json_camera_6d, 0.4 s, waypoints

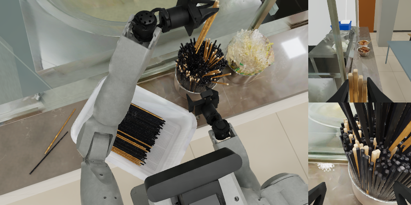R 189 -43 1190, -34 -72 60, 93 -35 10, 89. L 168 -274 780, 93 -32 20, 36 90 -25, 24. Camera 1368, 0 -29 -96
{"right": {"position": [0.189, -0.043, 1.190], "rotation": [-0.141, -0.593, -0.793, 0.931, -0.352, 0.098], "gripper": 0.089}, "left": {"position": [0.168, -0.274, 0.780], "rotation": [0.100, -0.303, -0.948, 0.359, 0.899, -0.250], "gripper": 0.024}}

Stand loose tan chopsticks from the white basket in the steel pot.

{"right": {"position": [0.189, -0.043, 1.190], "rotation": [-0.141, -0.593, -0.793, 0.931, -0.352, 0.098], "gripper": 0.089}, "left": {"position": [0.200, -0.282, 0.839], "rotation": [0.009, -0.288, -0.958, 0.377, 0.888, -0.264], "gripper": 0.000}}
